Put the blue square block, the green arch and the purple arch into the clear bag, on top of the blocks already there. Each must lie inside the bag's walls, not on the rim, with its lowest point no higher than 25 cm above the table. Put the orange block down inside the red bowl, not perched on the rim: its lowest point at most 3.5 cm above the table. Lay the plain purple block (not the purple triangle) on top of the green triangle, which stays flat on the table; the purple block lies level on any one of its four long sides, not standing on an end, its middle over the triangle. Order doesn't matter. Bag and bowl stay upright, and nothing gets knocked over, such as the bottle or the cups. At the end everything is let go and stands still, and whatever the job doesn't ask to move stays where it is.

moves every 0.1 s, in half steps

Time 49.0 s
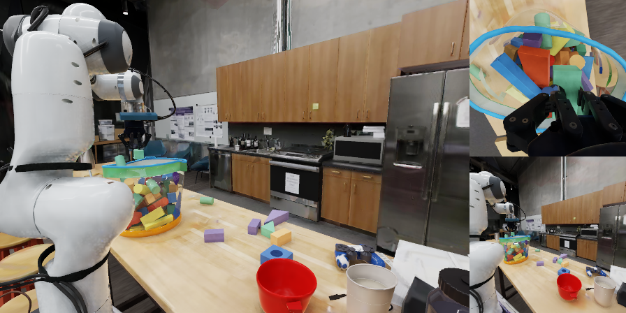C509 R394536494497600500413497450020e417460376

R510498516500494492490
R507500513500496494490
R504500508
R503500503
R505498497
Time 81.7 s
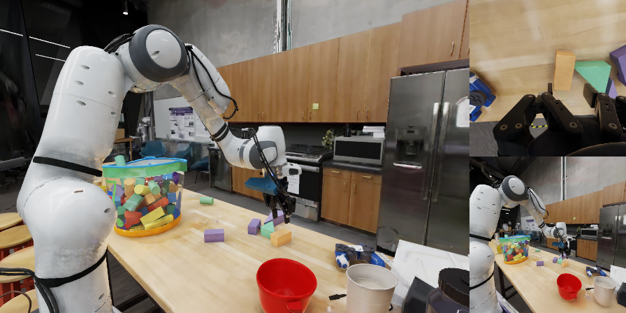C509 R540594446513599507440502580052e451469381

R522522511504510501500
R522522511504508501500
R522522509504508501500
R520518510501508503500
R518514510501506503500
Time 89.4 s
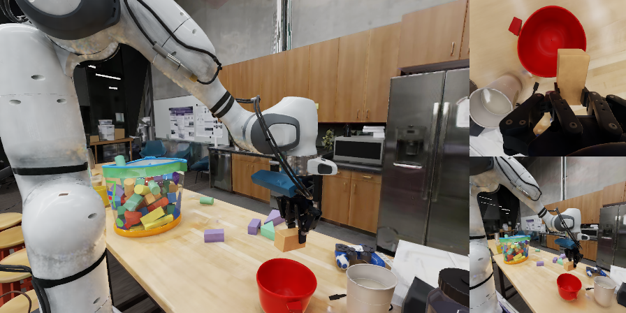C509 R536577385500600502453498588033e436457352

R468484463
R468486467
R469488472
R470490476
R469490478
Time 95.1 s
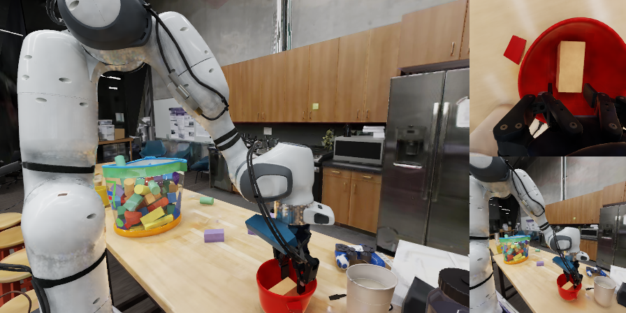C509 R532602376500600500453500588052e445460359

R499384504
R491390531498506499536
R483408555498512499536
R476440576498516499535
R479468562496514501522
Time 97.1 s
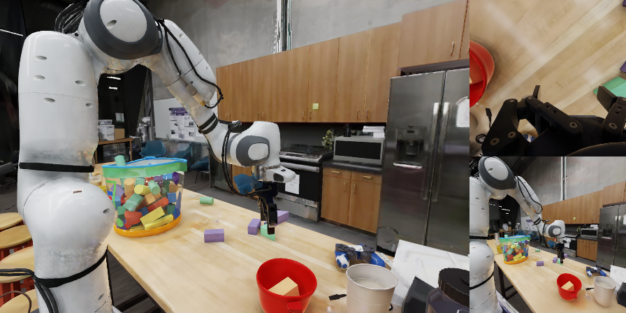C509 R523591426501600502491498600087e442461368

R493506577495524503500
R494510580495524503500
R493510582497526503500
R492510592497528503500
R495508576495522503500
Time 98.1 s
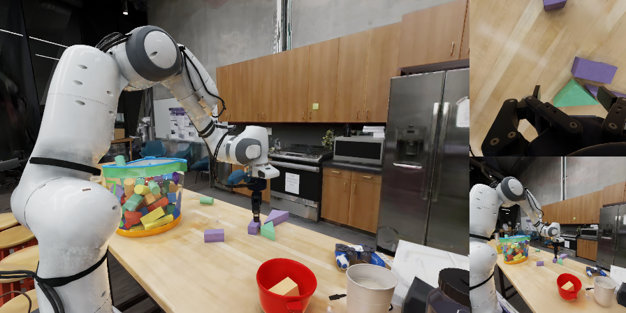C509 R518595456500600502517498599087e447468384

R497518570496524501500
R496518568496524501500
R495516563496520501500
R498514554496518501500
R500516540495516503500
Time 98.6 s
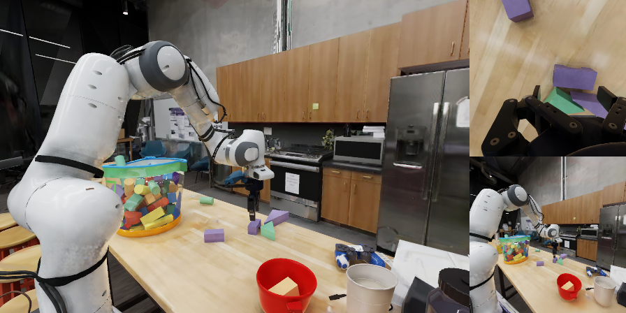C509 R517599466501600502527498596087e448472390

R502518526495514503500
R503518518496514501500
R502516515496512501500
R500514515496512501500
R501514517498512499500
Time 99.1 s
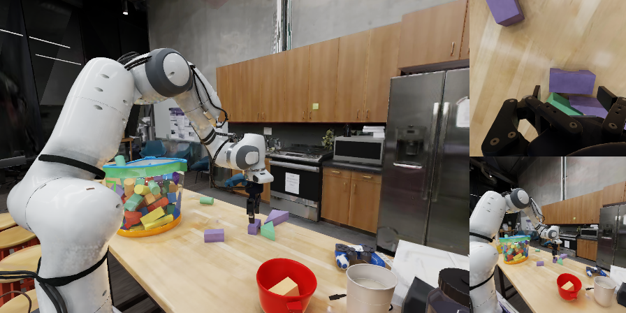C509 R517603468499600501532499595087e450475393

R501514517498512499500
R502510515498510499500
R504504514499508497500
R504500514499506497500
R504498514499506497500
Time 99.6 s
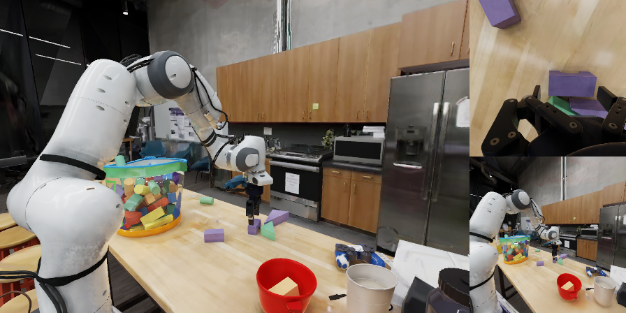C509 R517605468499600501534500594087e450476394

R502498513499506497500
R502498513499506497500
R503498509
R505500506
R504500499
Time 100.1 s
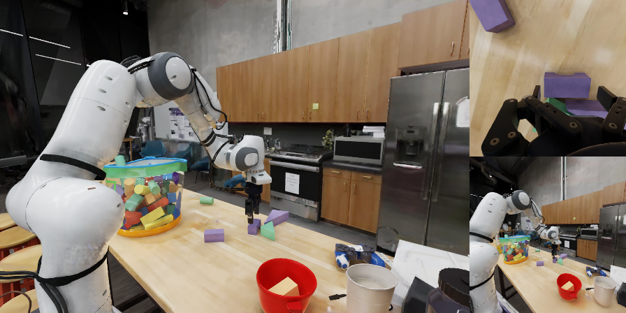C509 R517604470500600501536499593087e450476395

R504500495
R502500494
R499498496
R499498497
hold
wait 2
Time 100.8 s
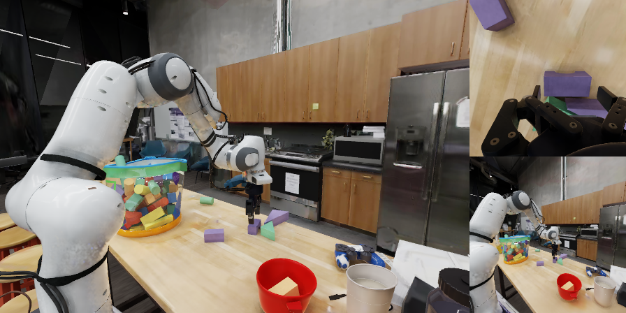C509 R517604470500600500537500593087e450477396

hold
R501506503
R505514506501498498500
R505524506
R505532506
R503542503
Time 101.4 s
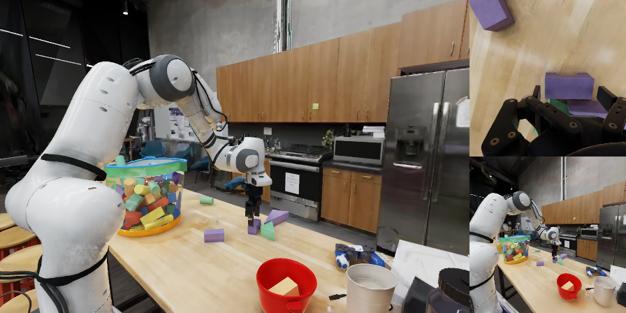C509 R517607470500600499536501593087e450477397

R502550501501498498500
R501540503
R501526504
R502512507
R503504509
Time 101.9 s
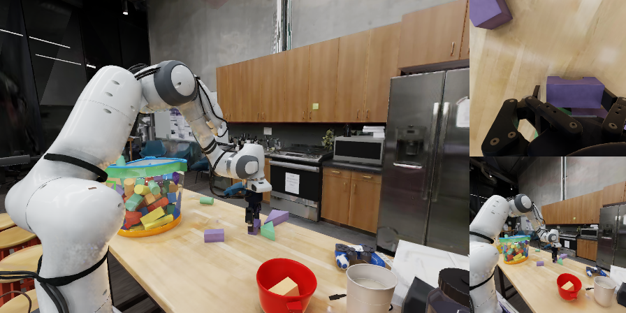C509 R517612469500600498536502593087e451480399

R503500509
R503502509
R502502507504498499460
R499502504502500501460
R499502502502500501460
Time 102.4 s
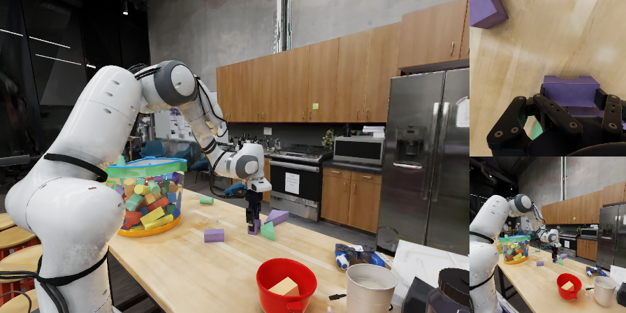C509 R517612470501600499536500593071e451480399

R498502499501500503460
R499490497501500503460
R499478497501500503460
R501454498
R499432497
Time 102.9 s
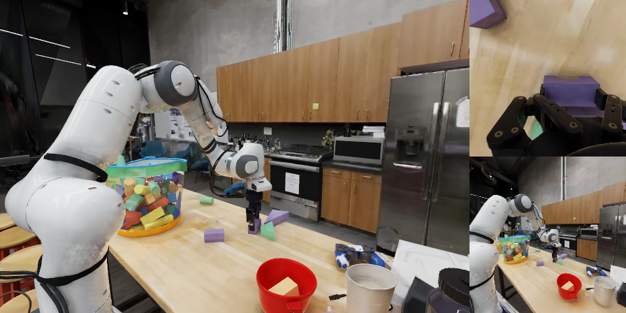C509 R518611471501600500536500593071e451479398

R497416495
R495406488
R495426484
R493448481
R493470481
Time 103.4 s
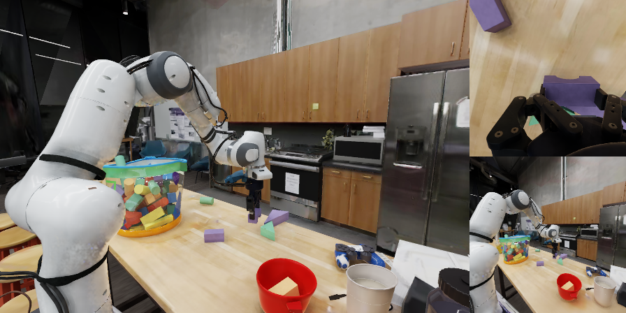C509 R518600473500600502536498593071e449476395

R494484479
R494488479
R494488479
R495486482
R496486486
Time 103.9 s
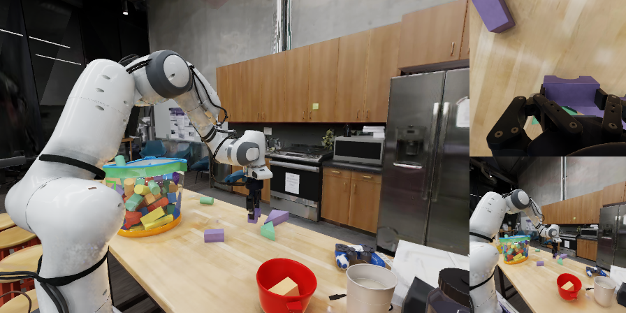C509 R518599471499600501537500593071e449475394

R497488489
R497494491
R498498493
R499502496
hold
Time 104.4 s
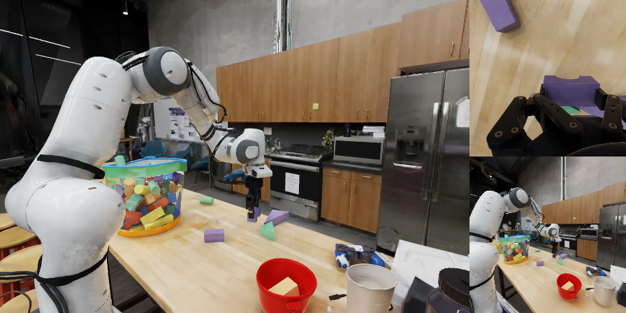C509 R517598470499600500536500593071e448474393

R501504503
R503502505
R503502505
R503502503
R503502503
R503502503
R503502503
R484482512
R465460518503502499490
R434428530
R408400534503504497490
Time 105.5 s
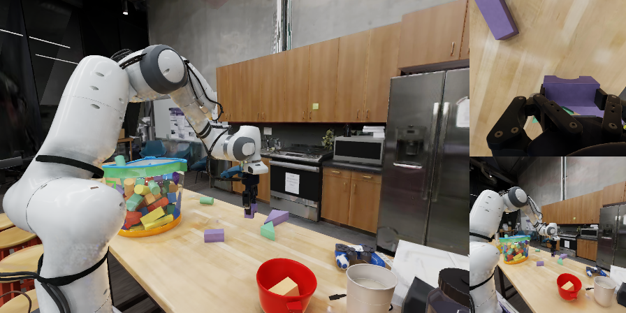C509 R513593474501600501535499594071e445472392

R387382532
R380376528504504501490
R380378523
R385382521504504501490
R387386521
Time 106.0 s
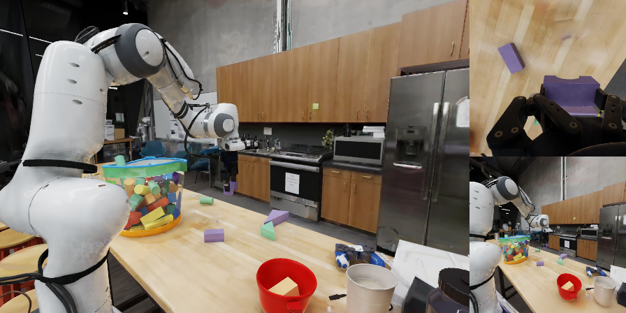C509 R492571482502600504535495593071e435464383

R388388524502506501490
R387388526
R391388529503504499490
R391388535
R389392541501504498490
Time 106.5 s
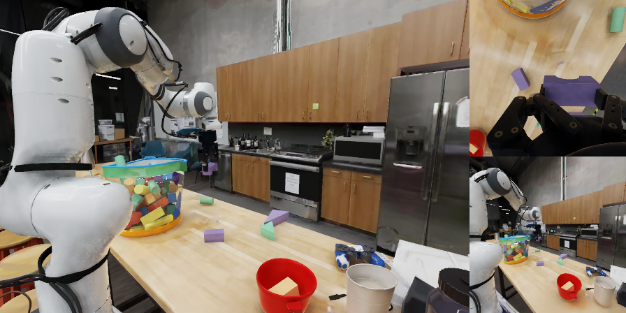C509 R471551489503600507536492593071e429460374

R384398544500506500490
R380406549500506500490
R390428545
R402444541501504498490
R413458538
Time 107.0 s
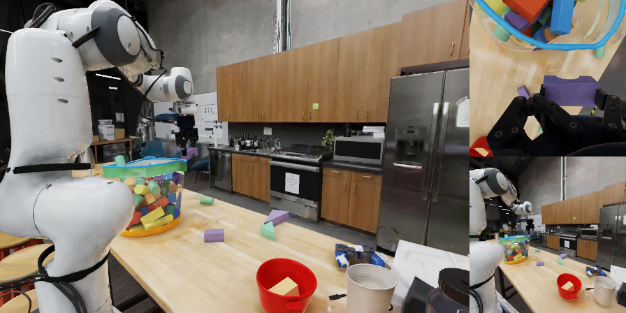C509 R449536497504599510537490592071e425459373

R437472529
R436480530
R435486534
R432490537498504499490
R436494539
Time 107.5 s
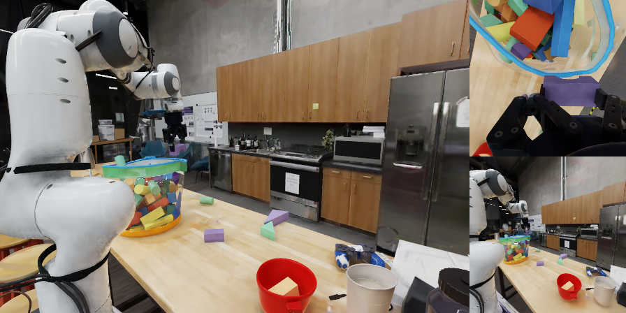C509 R436532500504599511538488592071e423459374

R452498533
R463506530
R473512527
R475514526498502499490
R475514526
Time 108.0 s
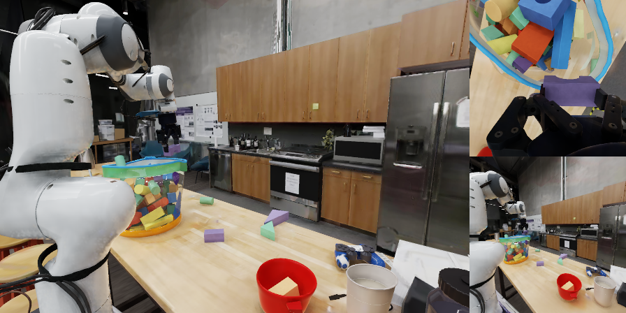C509 R430533503505599511538488592071e422460376

R475510526
R477510528
R478510529
R478510529
R483508528
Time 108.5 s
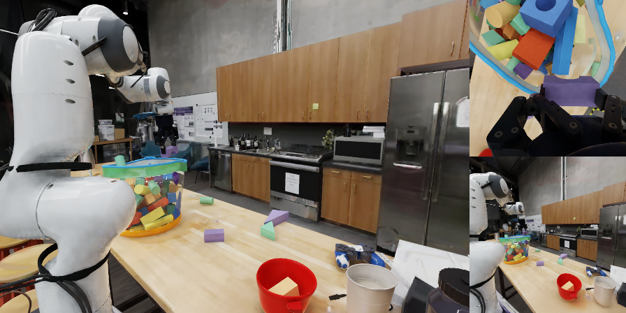C509 R426535504505599510537489592071e421460377

R487506527
R492504525
R493502523
R493502523
R493500523
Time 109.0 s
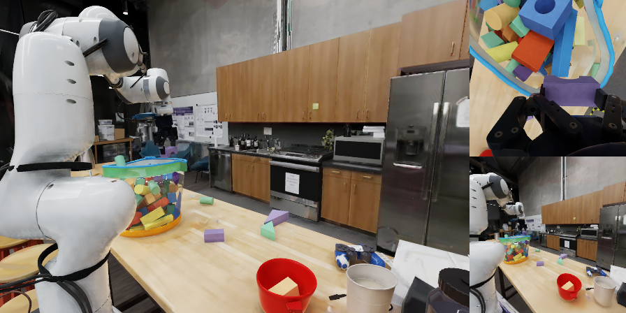C509 R426535505505599511538488592071e421460378

R495502522
R498502514
R500502506
hold
R504498495
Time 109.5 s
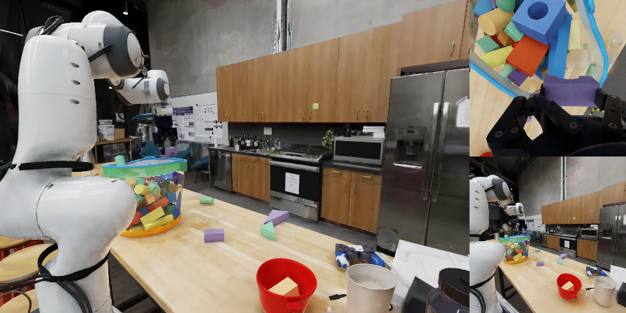C509 R425536508505599511538488592071e421461381

R502496492
R503496490
R500498492
R500498494
R500498494
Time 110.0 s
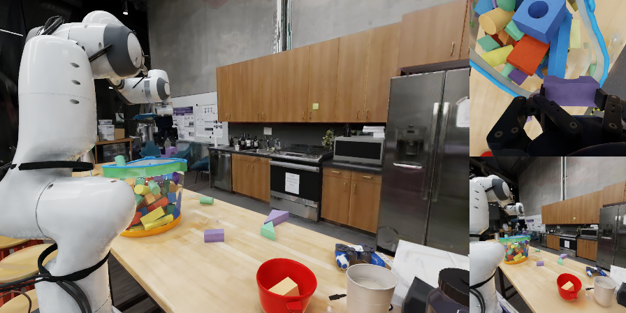C509 R425536507505599510539489591071e421461381

R500498494
R499498496
R481520500502504501490
R461542505502508501490
R460546507502508501490
R467562511503508499490
R479568514503508499490
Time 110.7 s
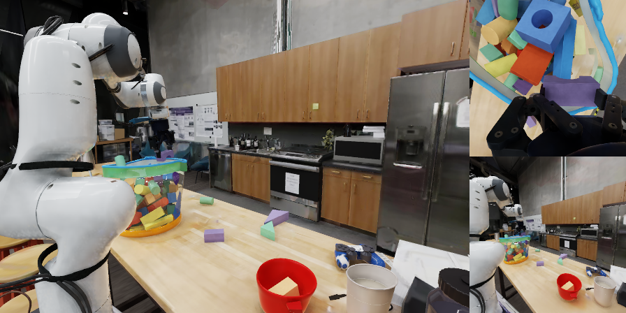C509 R420541507505599510542489590071e420462381

R486570517503508499490
R489566515502506501490
R491552514
R491544514
R494536513
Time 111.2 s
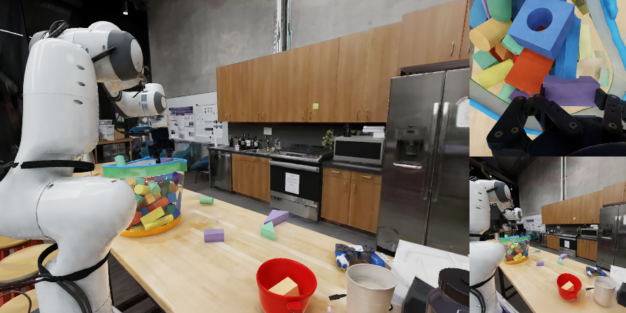C509 R419549508505599509545490589071e420463384

R495534511
R495534511
R495534511
R496534511
R496530511
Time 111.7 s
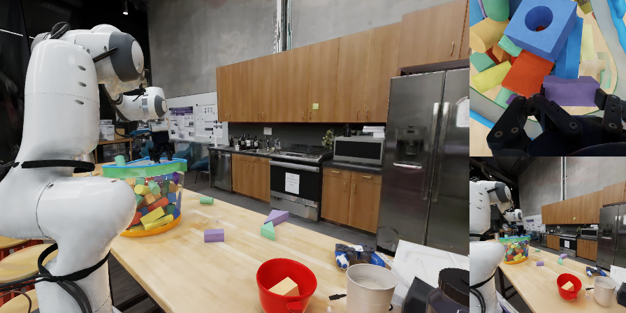C509 R419553509505599509545490589071e420463385

R497526510
R497520510
R497516510
R497514510
R497514510
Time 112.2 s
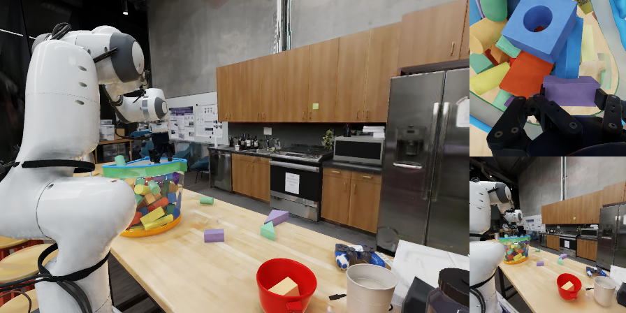C509 R419554509505599509545489589071e420464385

R498514508
R499512504
R499506502
hold
hold
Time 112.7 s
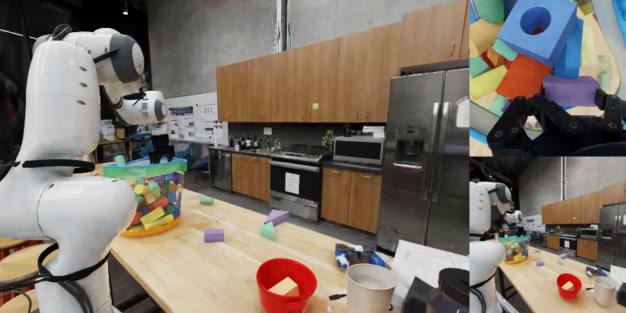C509 R418556510505599510545489589071e420464386

hold
hold
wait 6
R501496498500500500516
R501494498500500500516
R501494498500500500516
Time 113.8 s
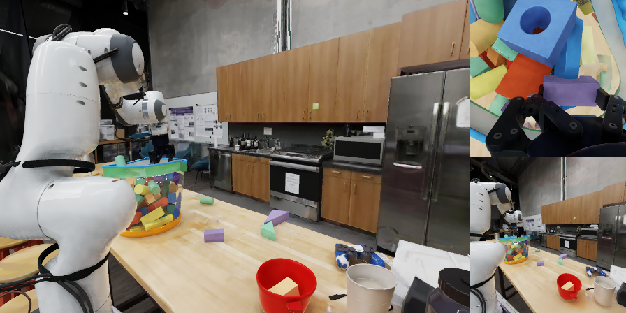C509 R419556510505599510545489588081e420464386

R501494498500500500512
R499478497
R499462496
R500424485
R501392475
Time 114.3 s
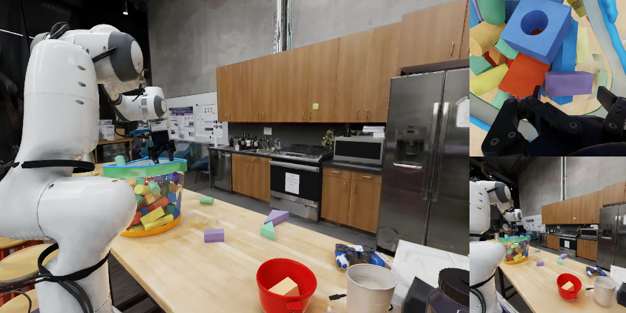C509 R419550510506599511545488588087e420463384

R528380450496492501479
R552384428496486501479
R569422419495482503479
R576460417494482505500
R572492418494482506500
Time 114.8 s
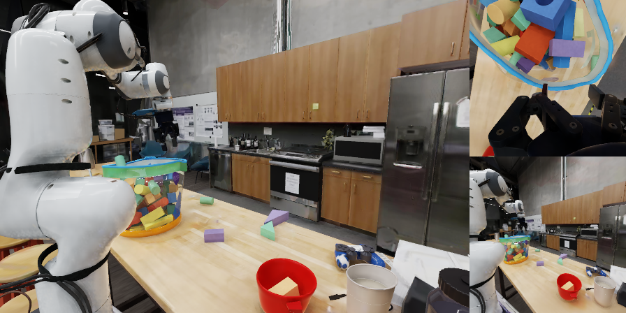C509 R430531500508599511540487591066e421459373

R546512433494484506500
R537530436493484508500
R533540435495484509500
R540548433497484510500
R532540443499486510500
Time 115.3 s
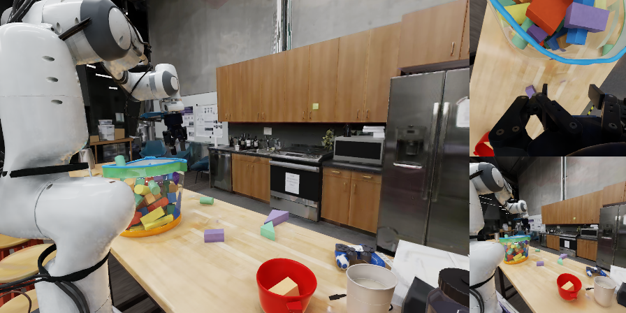C509 R442535489508599507534491594066e422457366

R532546445501486511500
R531552447501484511500
R534562444501484511500
R525554453501486511500
R523558453501486511500
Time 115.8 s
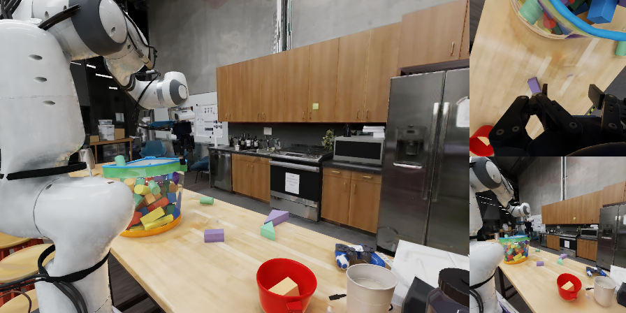C509 R451544480507600505527493596066e423456362

R522560455501486511500
R528566450501484511500
R521556458501488511500
R522558457503488511500
R524560457503486511500
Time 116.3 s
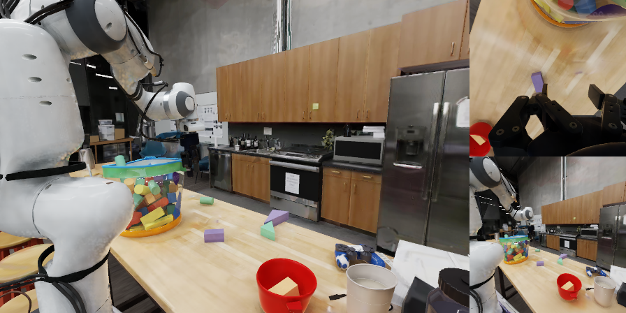C509 R458556473506600503521496598066e424456361

R527566452503484511500
R521554458503488511500
R523556459501488509500
R523560461501488509500
R528570458501486509500
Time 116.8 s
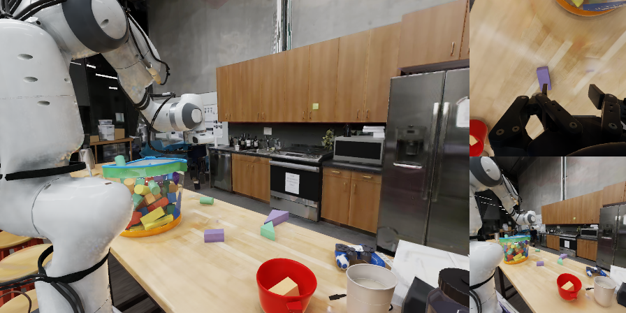C509 R465566466505600502514497599066e425456360

R523560465501488509500
R527568467501488509500
R528574471501488509500
R532586470500486508500
R526576477500490508500
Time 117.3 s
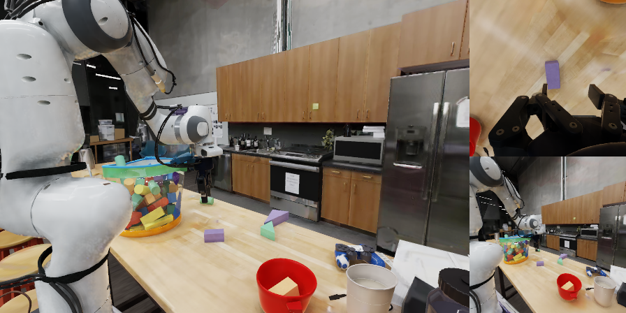C509 R472577458504600501507499600066e427456362

R525580481500490508500
R519580485501490509500
R517578486501490509500
R517574486500490506500
R514560490500492506500
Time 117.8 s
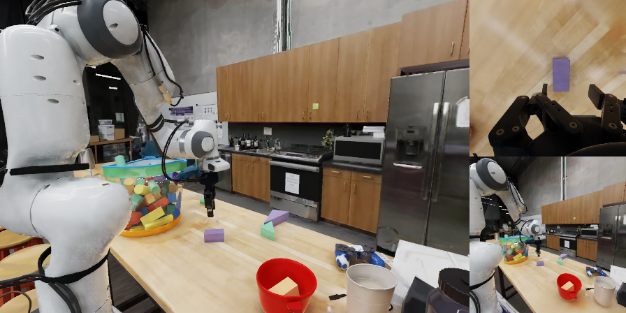C509 R476589455503600500501500600066e429458368

R508552496502494507500
R504544499502496507500
R502540501502496507500
R500536500502496507500
R500536500502496507500
